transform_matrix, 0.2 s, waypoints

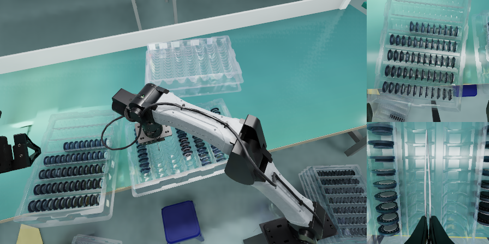R 357 50 116, 21 3 -98, 5 -100 -2, 5. L 276 353 316, 50 1 -87, -1 -100 -2, 98. Camera 2 7 699, 56 -9 -82, -23 -97 -6
right matrix: 0.976 0.047 0.214 0.357 0.042 -0.999 0.029 0.050 0.215 -0.019 -0.976 0.116; gripper: 0.005
left matrix: 0.868 -0.008 0.497 0.276 -0.015 -1.000 0.010 0.353 0.497 -0.016 -0.868 0.316; gripper: 0.098

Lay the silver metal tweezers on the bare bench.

right matrix: 0.976 0.046 0.211 0.357 0.044 -0.999 0.013 0.048 0.211 -0.004 -0.977 0.108; gripper: 0.000
left matrix: 0.867 -0.008 0.498 0.276 -0.015 -1.000 0.010 0.353 0.497 -0.016 -0.867 0.316
